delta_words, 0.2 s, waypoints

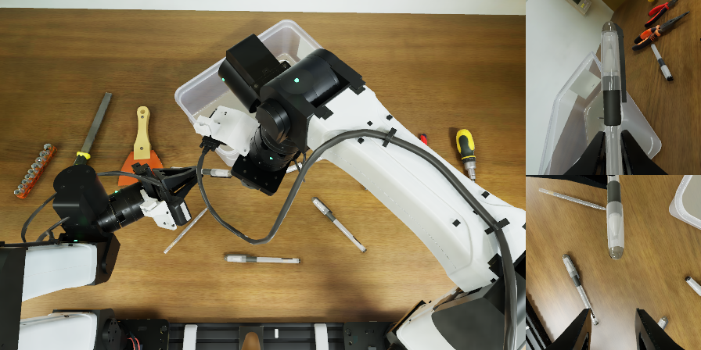R -8 545 207, -26 96 -2, 41 13 90, 29. L -110 611 234, 84 16 52, 26 72 -64, 10. Camera 747, 1 93 36, 100 -1 0

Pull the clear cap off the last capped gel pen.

R left 16 down 7 away 6 tipleft 1 open 1 L right 2 up 7 away 1 tipaway 2 cw 1 close 10
